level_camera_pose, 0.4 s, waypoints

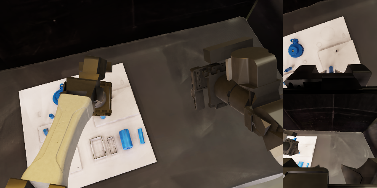R 167 543 271, -25 66 71, 95 0 33, 74. L -130 716 273, -1 94 33, 100 1 0, 30. Camera 766, 0 90 43, 100 0 0
R542636318475566571595500533074 L467679318499594533600501500030

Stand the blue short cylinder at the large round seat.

L468680318499594534600501500031
